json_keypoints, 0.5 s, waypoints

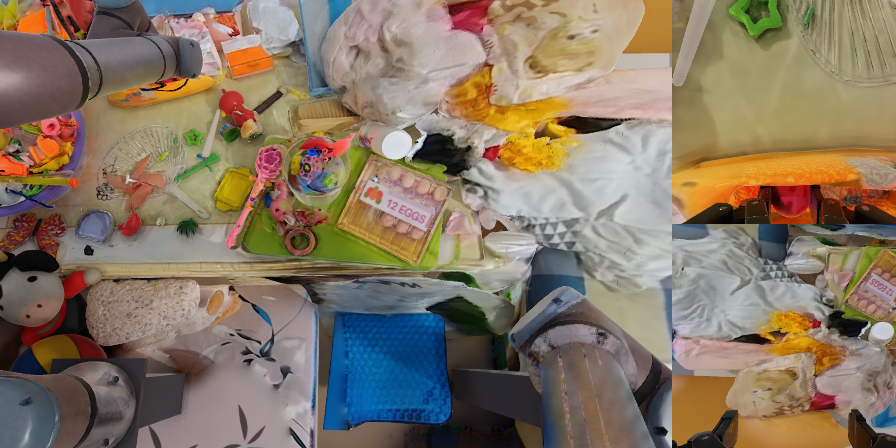R 376 -478 634, 49 -2 -87, -1 100 -2, 87. L 779 446 46, 9 3 -100, -23 97 1, 33. Camera 80 4 958, 31 0 -95, 0 -100 0
{"right": {"points": [316.3, -476.2, 737.9, 376.2, -531.5, 634.9, 375.0, -424.6, 632.3]}, "left": {"points": [768.0, 442.3, 165.0, 773.1, 471.9, 45.9, 785.0, 420.3, 45.3]}}

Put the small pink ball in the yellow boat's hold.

{"right": {"points": [316.3, -476.2, 737.9, 376.2, -531.9, 634.9, 375.0, -424.3, 632.3]}, "left": {"points": [768.7, 441.6, 162.9, 777.2, 457.3, 43.5, 782.8, 433.0, 43.4]}}
